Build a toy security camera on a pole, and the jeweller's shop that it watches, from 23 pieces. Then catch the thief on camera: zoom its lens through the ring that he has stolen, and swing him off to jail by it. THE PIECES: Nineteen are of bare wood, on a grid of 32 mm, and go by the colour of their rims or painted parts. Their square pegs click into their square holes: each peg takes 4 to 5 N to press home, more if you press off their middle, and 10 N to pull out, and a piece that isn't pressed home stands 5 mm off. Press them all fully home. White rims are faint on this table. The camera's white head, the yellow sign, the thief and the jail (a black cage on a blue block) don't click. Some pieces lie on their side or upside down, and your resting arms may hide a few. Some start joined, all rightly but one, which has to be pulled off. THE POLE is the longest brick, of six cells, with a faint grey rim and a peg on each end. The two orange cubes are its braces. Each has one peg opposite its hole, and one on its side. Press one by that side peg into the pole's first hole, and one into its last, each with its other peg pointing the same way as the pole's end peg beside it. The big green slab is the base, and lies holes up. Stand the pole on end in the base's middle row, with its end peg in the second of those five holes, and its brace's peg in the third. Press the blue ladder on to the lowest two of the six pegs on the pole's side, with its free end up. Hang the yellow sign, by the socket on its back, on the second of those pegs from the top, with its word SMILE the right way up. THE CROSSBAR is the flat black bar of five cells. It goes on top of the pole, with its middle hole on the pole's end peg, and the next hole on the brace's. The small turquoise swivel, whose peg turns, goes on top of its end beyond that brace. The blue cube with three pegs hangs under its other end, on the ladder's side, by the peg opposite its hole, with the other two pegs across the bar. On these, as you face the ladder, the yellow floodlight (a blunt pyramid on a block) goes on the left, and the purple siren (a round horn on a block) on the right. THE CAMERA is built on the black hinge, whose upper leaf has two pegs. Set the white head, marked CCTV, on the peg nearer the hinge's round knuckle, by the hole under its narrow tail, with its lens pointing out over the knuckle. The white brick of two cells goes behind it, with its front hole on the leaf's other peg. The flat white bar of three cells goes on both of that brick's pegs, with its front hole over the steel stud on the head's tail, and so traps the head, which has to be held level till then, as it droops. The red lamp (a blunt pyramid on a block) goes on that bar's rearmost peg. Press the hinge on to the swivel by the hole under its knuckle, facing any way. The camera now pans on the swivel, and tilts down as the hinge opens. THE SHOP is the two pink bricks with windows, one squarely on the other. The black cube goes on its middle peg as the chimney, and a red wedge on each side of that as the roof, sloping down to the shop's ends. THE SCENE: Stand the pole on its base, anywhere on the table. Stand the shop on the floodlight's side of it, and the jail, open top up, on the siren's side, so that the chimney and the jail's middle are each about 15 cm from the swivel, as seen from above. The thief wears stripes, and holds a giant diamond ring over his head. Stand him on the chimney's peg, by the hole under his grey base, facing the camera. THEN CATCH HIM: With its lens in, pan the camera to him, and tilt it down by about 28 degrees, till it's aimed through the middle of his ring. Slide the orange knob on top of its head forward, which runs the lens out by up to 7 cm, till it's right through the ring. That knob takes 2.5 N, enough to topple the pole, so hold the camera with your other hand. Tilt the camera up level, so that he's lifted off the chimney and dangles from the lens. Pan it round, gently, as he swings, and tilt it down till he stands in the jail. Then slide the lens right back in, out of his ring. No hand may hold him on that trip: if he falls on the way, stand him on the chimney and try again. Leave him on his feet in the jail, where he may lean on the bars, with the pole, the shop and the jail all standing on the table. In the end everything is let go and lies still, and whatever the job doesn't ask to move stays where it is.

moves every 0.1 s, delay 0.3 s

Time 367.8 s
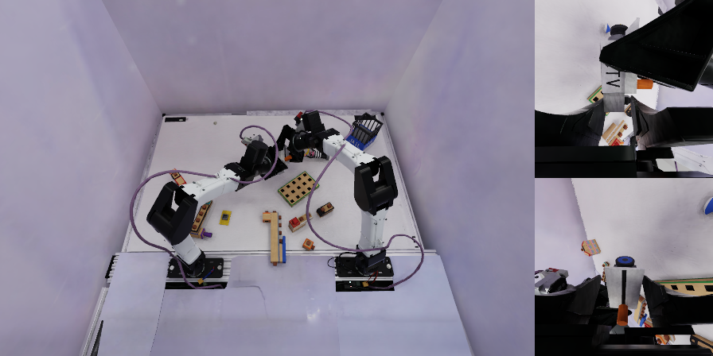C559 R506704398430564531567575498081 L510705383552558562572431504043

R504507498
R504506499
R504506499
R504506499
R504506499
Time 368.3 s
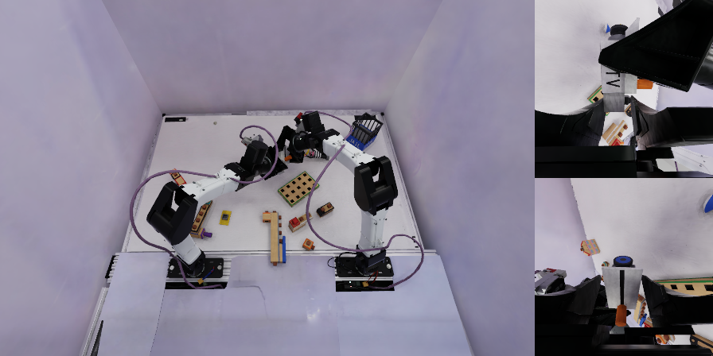C559 R506705398430564531567574498081 L510705383552558562572431504043

R504506499
R504506499
R503504500
R502501501
R502499502
R502499502
R503496498
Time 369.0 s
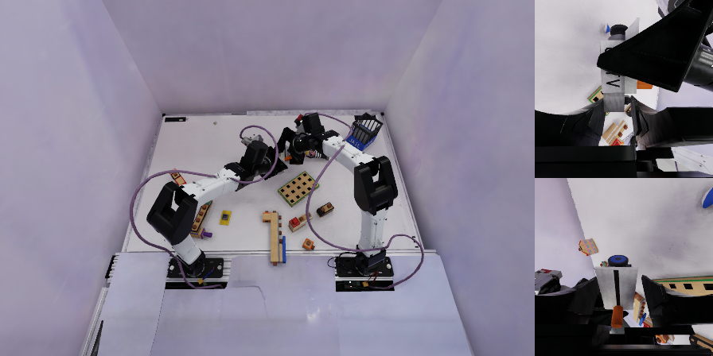C559 R506706397430565530567574496081 L510705383552558562572431504043

R504493495
R504493495
R504490497
R503487499
R502486499
R502486499
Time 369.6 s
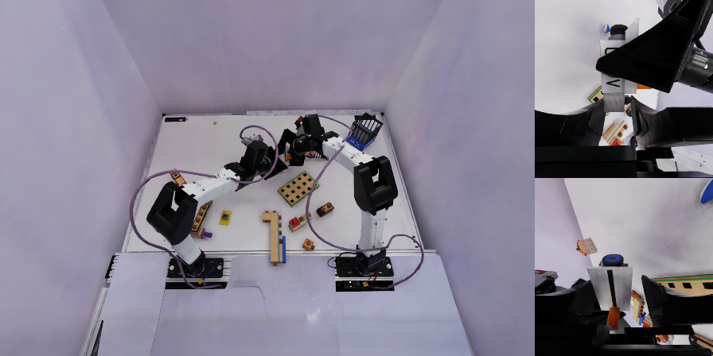C559 R507708396431566529568573495081 L510705383552558562572431504043

R502486499
R502486499
R503486499
R502487499
R502488499
R502493499
R502495499
R502495499
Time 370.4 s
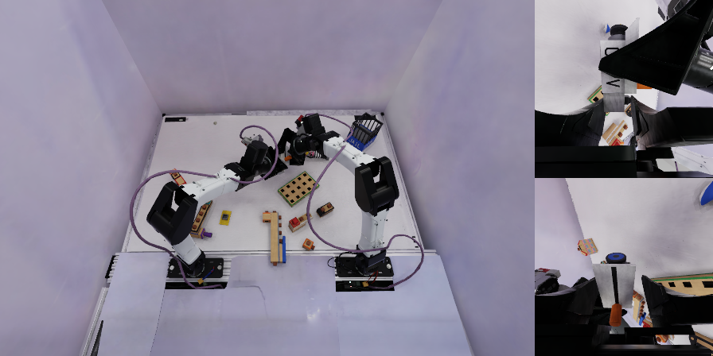C559 R507706396431566530568573496081 L510705383552558562572431504043

R502496499
R502495499
R502495499
R502495499
R502496499
R502496499
R502496499
R502496499
R502496499
R502496499
R501498499
hold
R501502499
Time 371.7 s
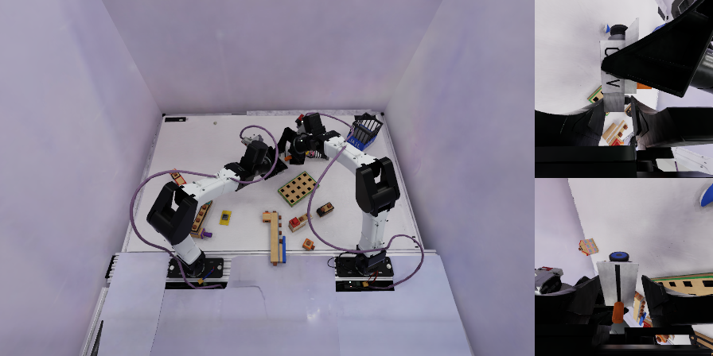C559 R507705396431565531568574497081 L510705383552558562572431504043

R501503499
R501503499499500499460
R501502499499500499460
R501502499499500499460
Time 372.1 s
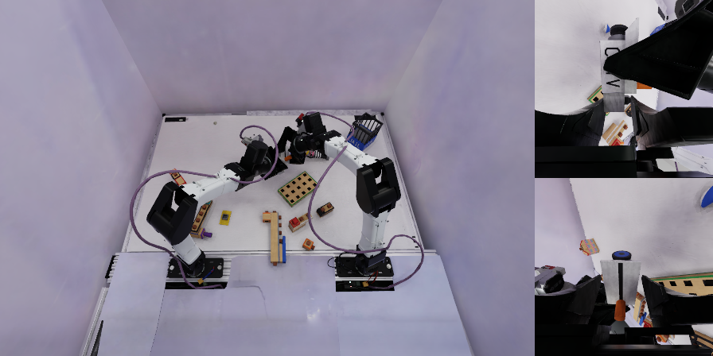C559 R507704396431565532567574497081 L510705383552558562572431504043

R501502499499500499460
R501502499499500499460
R501502499499500499460
R501502499
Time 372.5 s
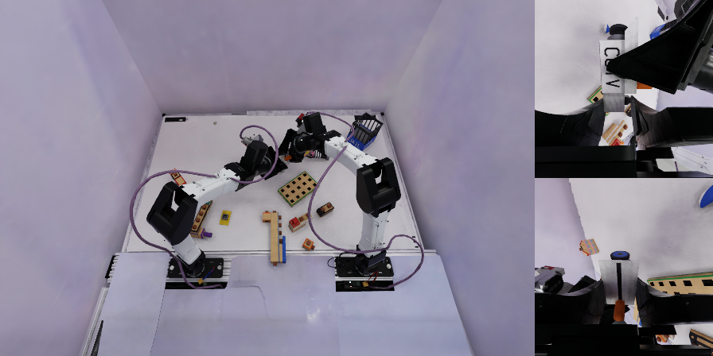C559 R507704396431565532568573497050 L510705383552558562572431504042

R501502499
R501502499
R500502499
R500502499
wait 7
L500500501500499500532
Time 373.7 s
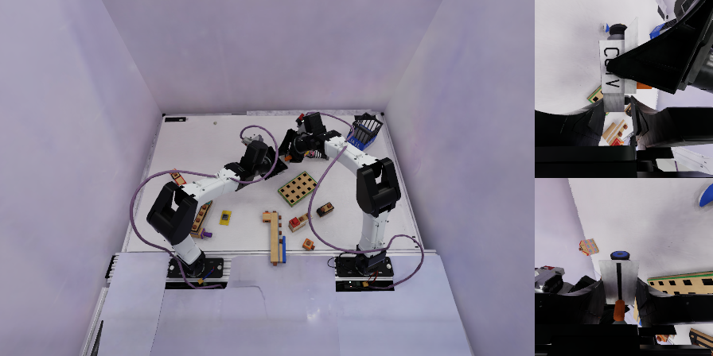C559 R507705396431565532568573497050 L511705382553558562572431504042

L500500501500499500532
L500500501501499500531
R497497502 L499502500
R496496503502499503490 L498503500
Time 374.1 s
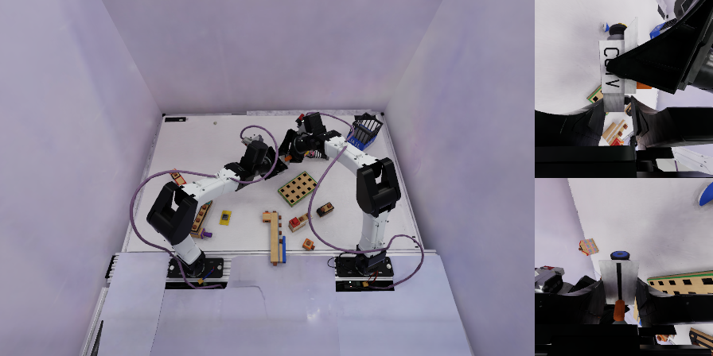C559 R508705396432566531569573496050 L511705382553558562572431504056

R496495504502499503490 L497505499
R496495503502499503490 L497506499
R496495503502499503490 L493505495498499502500
R496496503502499503490 L490503491497499503500
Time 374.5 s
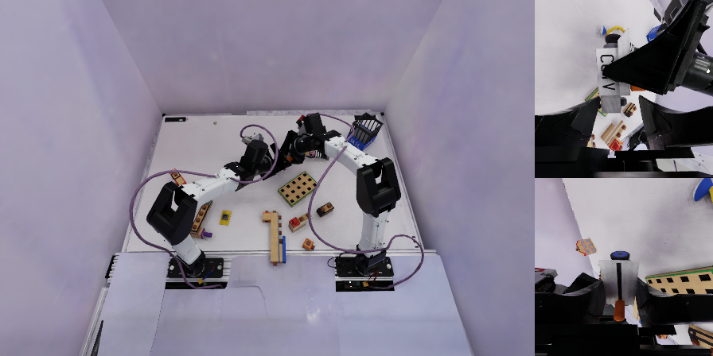C559 R508706395433568531570571495050 L511704383554556563571430503073

R496495503502499503490 L487502486496499503500
R496495503502499503490 L484504481495499504500
R496496503502499503490 L482507479494499505500
R497496504502499502490 L481507478494500504500
R497496504502499502490 L480505477495500504500
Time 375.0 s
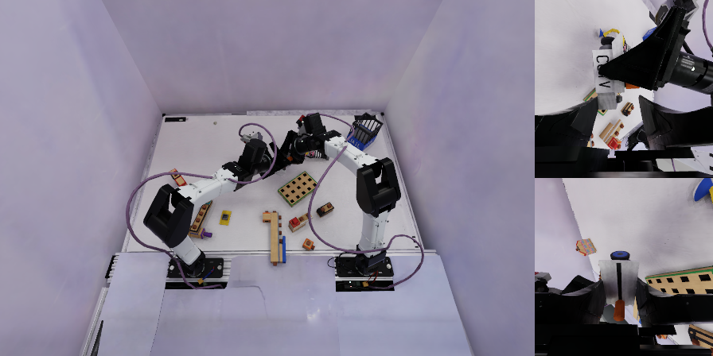C559 R508706395433568530570571495050 L511700382554554564570429501073

R497496504502500502490 L480504476495500503500
R497496504502500502490 L479508475495499504500
R497496504502500502490 L478514474493499505500
R497496504502500502490 L482524479492499506500
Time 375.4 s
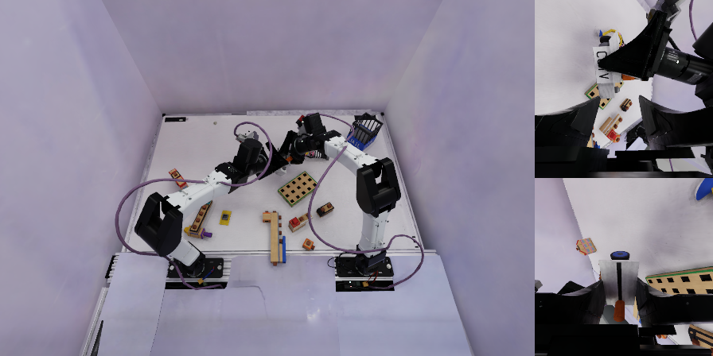C559 R508706395433568530570572495049 L507693378555552565569428500074

R497496504502500502490 L487529485491500507500
R497496504502500502490 L490534489490500507500
R497496504502500502490 L491537491490500508500
R497496504502500502490 L492535491490500507500
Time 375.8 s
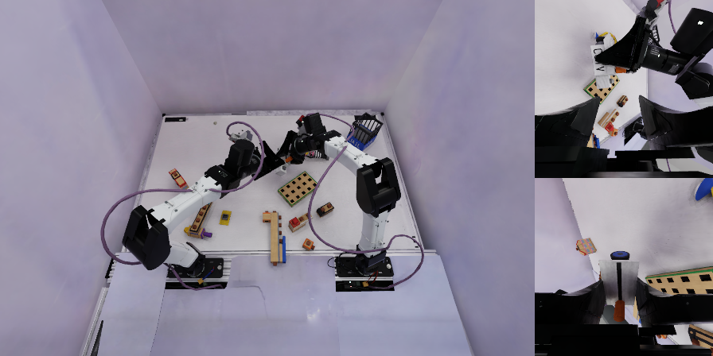C559 R508706395433568530570571495049 L504686374556549567567426497074

R497496504502499502490 L492534492491500507500
R497496504502499502490 L492534493491500507500
R497496504502500502490 L492533493492499506500
R497496504502500502490 L492533493492499506500
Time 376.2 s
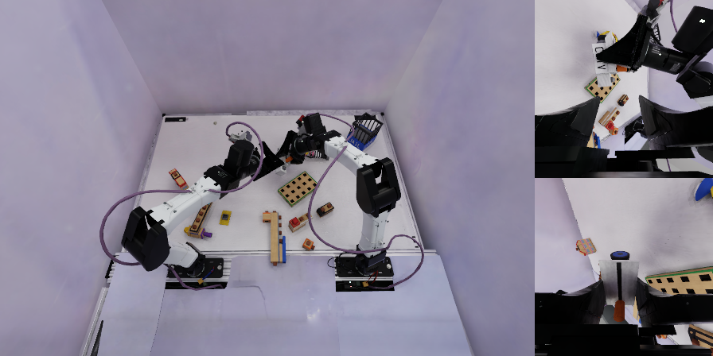C559 R508706395433568530570571495049 L504687373556550567568427498074

R497496504502499502490 L492533493492499506500
R497496504502499502490 L493532493492500506500
R497496504 L493532493492500506500
R497496504 L494528494492500506500
R497496504502500502490 L495524495493500505500
R497496504 L495524496494500505500
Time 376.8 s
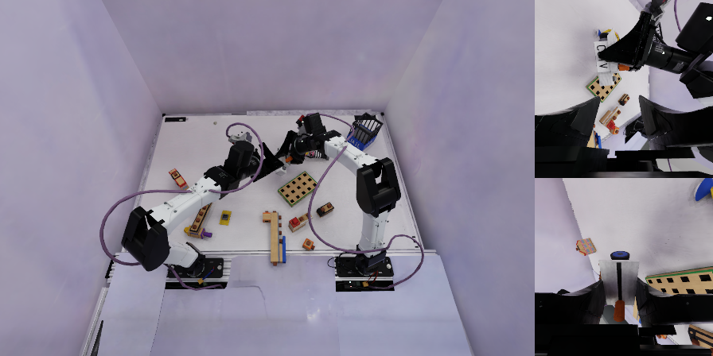C559 R508706395433568530570571495049 L503688373555551566568427499074

R497496503 L495523496494500505500
R498497502 L495523496494500505500
R498497502 L495523496494500504500
R498498502 L495523496494500505500
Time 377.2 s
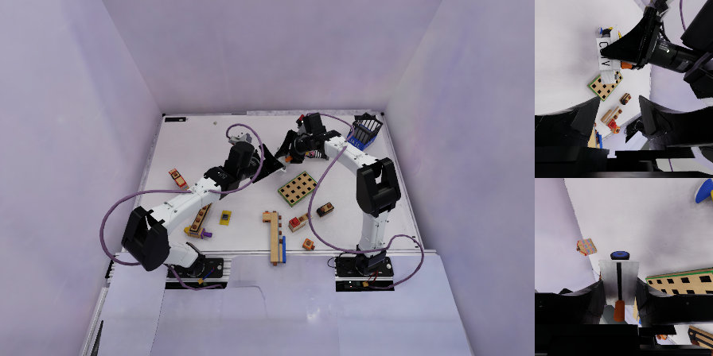C559 R508706395433567531569572496049 L503689372555552565569428500074

R498498501 L495523496494499505500
R498498501 L495523497494499505500
R498498501 L495523496494500504500
R498498501 L496523496494500504500
R498498501 L496523496494500504500
R498498501 L495523496494500505500
R498499500 L495523497494499505500
R499499500 L495523497494499505500
L495523496494500504500
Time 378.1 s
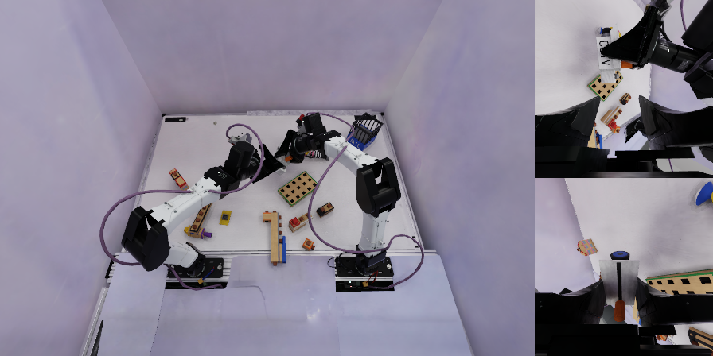C559 R508705396432566532569572496049 L503689372555552565569428500074

L496523496494500504500
L496523496494500504500
R495502497501496499490 L483524504495497507500
R491504493503492496490 L470525512496495510500
R488507490505488493490 L457526518496494513500
R488512488506485491490 L451526520496493515500
R491520486505485489490 L452525517496495516500
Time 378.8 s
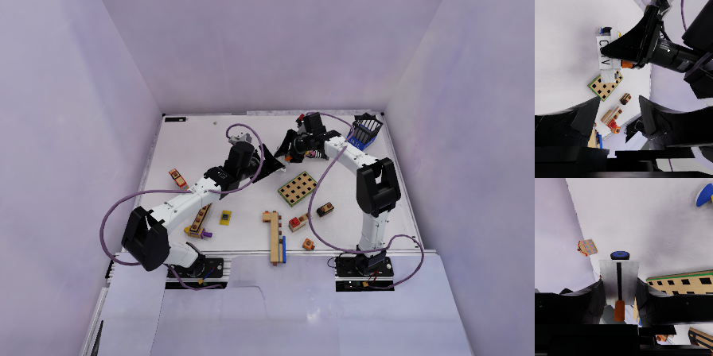C559 R508705396432566532569572497049 L503689372555552565569428500074

R495525486504485488490 L454521514496496515500
R497526486504486487490 L453518514496496515500
R497524487505486486490 L451515515497495515500
R500520490503489489490 L465512510497497512500
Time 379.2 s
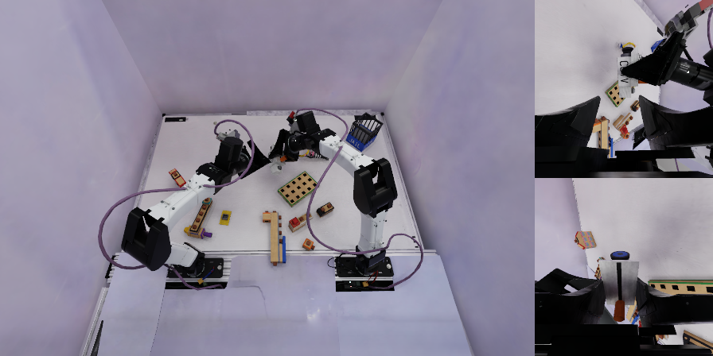C559 R502703394430565529570570512049 L490692379544557569575434506074

R500520490503489489490 L465511508496497511500
R501521490503489488490 L461512507496497512500
R500522488504487487490 L452512509496495513500
R501521489503489489490 L461512506496496511500
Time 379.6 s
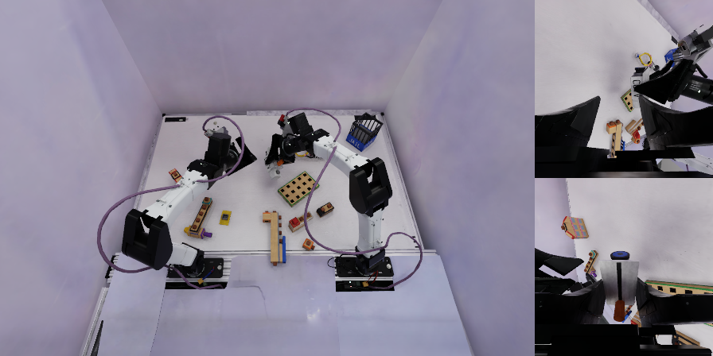C559 R498706390431569524573563527049 L476695384533561572582443511074

R501521488503489489490 L462511503495497511500
R502521489503488488490 L460509502495497511500
R501521489504487487490 L452509504494495512500
R502520490503489489490 L461508502495496510500
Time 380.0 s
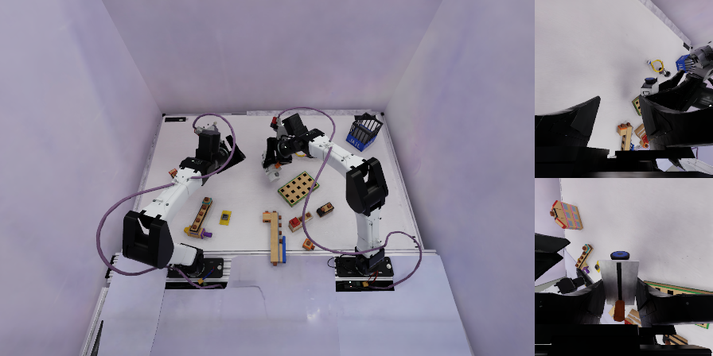C559 R496707388433571520572557539049 L465696387525564573585450515074

R503521487503489489490 L462509499494497510500
R504521487503488488490 L460511496493497511500
R502521487504486488490 L451511496492496512500
R503519490503489489490 L461509496493496510500
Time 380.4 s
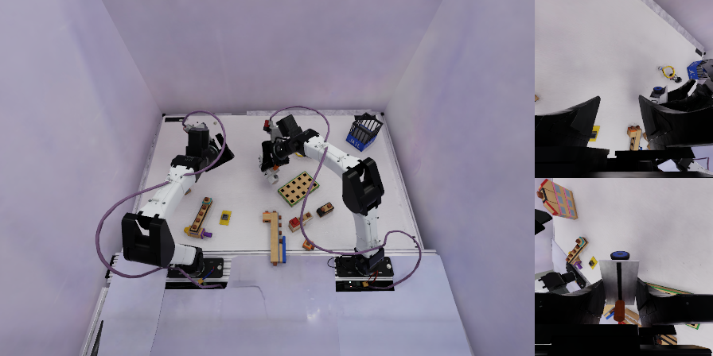C559 R494709385435574517570550550049 L454696389516566573588457519074

R503520489503488489490 L461509494493497510500
R505520488503488488490 L460510491492497510500
R503519488504486488490 L451509490491496511500
R505518489502489489490 L461508491492496508500
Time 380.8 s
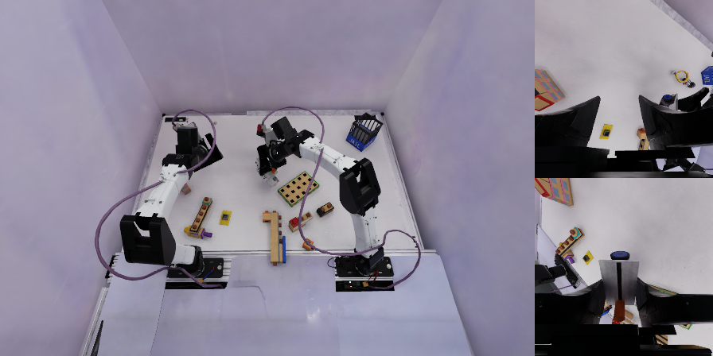C559 R492710383437576514566544561049 L442696389508569572590465524074

R504519487502487489490 L462507489491497508500
R505520487503486488490 L462509486490498509500
R505520487504485488490 L456509484490497509500
R503520484505483487490 L452509481489496509500
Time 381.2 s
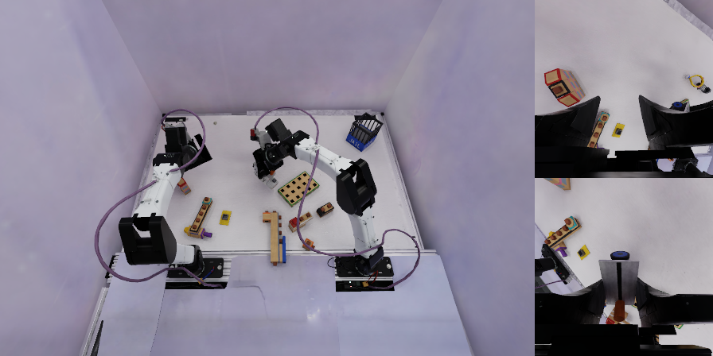C559 R490712380439579511560537571049 L430697388499572570592472529074

R503520483505481487490 L453510478488496509500
R505519486504483487490 L462509480489497507500
R505519485505481487490 L463509478489497507500
R506520483505479486490 L462509476488497507500
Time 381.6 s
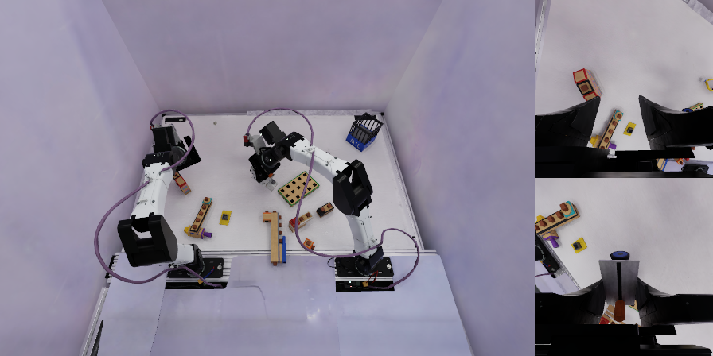C559 R487713377442581507551529581049 L418697384491574566592481534074

R505521481506477485490 L461507474488497507500
R504521479507475485490 L462506474488497506500
R505521478507474485490 L468507475489498505500
R506520479507473485490 L473507477489499504500
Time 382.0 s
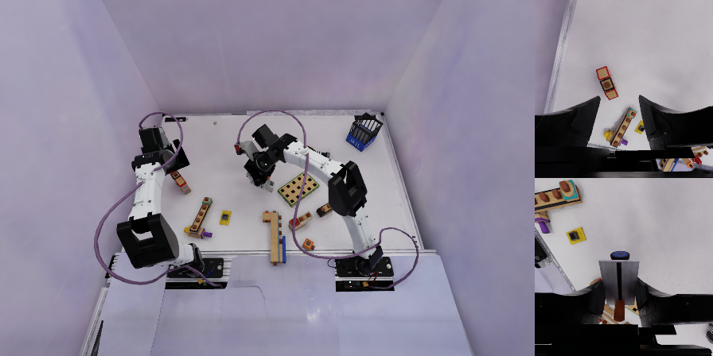C559 R485714374445584504539521590049 L408697380485577562592487538074

R507518481506474485490 L479508479490499503500
R507518482506474485490 L483507482490499502500
R509518482505475485490 L489507486492499501500
R511518482505476485490 L493507489493499500500
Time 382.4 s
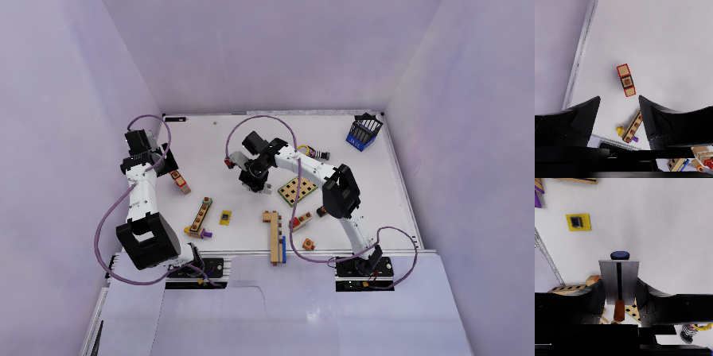C559 R481716368451587499514509599049 L397697374478579557591495542074

R512521483504478486490 L496508492494499500500
R512523485504480487490 L497507492494499499500
R512532489502484488490 L497507493494499499500
R513538492501488489490 L497507493494499499500
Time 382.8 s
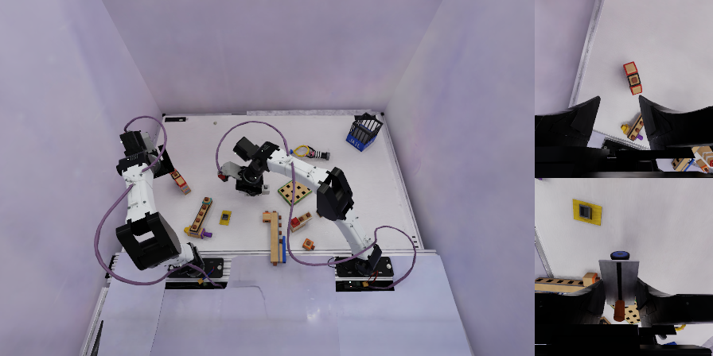C559 R478718363457590495491501600049 L394696372476580555591498542074

R515539494500492489490 L497507493494499499500
R516540495499495490490 L496507493495499499500
R515538496499497491490 L497508493495499499500
R513535496499498492490 L497508494495499499500
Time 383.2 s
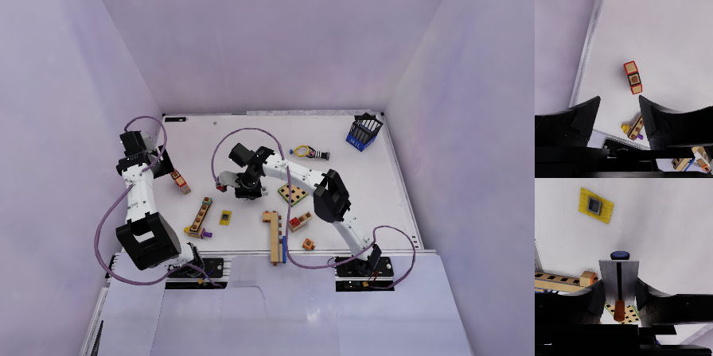C559 R477721361461592493476498597049 L395696372476580555591498542074

R513531496499498492490 L497508494495499499500
R513529496499499493490 L497508494495499499500
R514529495498499493490 L497508494495499499500
R515529495498499492490 L497508494495499499500
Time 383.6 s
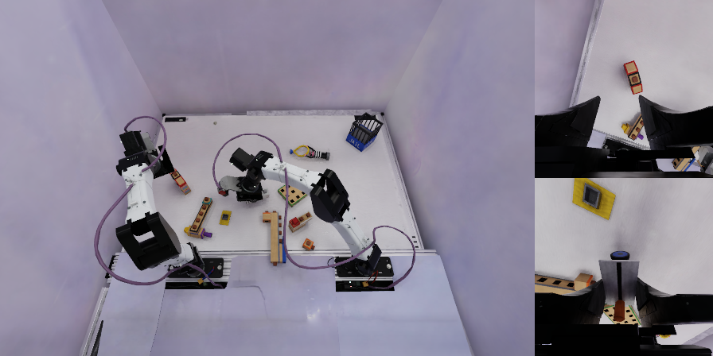C559 R478727361463593493474498597049 L394696372476580555591499542074

R515525495498499492490 L497508494495499499500
R514524495498499493490 L497507494495499499500
R515527495498499492490 L498506495496499499500
R516526494498499492490 L499504497497499500500
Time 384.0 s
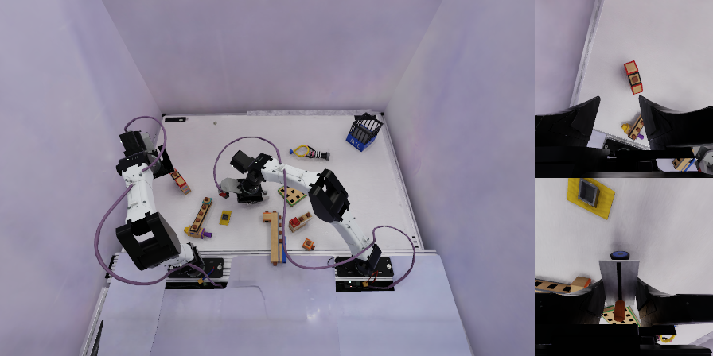C559 R478730361463593493474497597049 L394696372476581554591499541074

R515523494498499492490
R516521494498499492490
R516520494498499492490
R516520494497499491490
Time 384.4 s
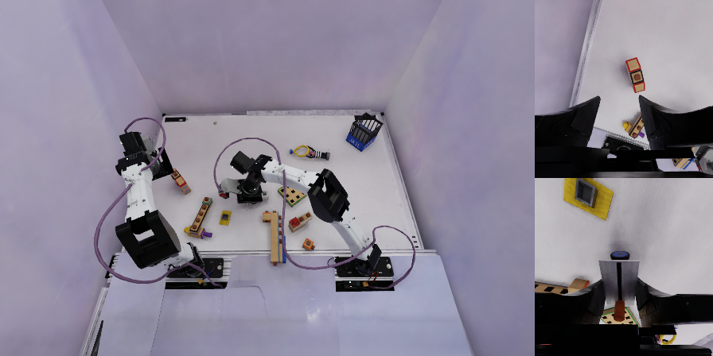C559 R478731361462592493474497597049 L394698370476582551591500542074

R516520494497499491490
R516519494497499491490
R516518494498499492490
R516516494498499492490
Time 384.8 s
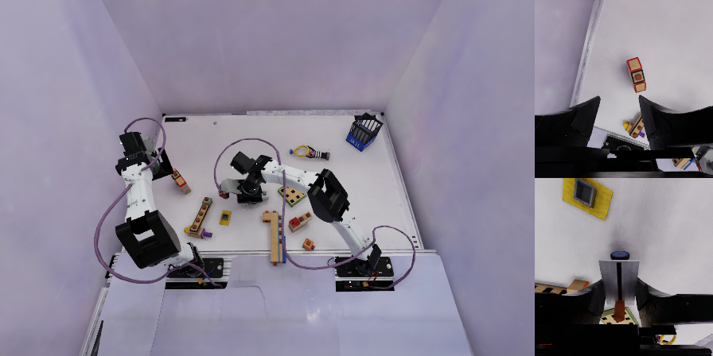C559 R477732361462592493474496597049 L394698370476583551590500543074

R516516494498499492490
R516516494498499492490
R516516494498499492490
R516516494498499492490
R515515494498499492490
R513513494498499493490
R511510495498500494490
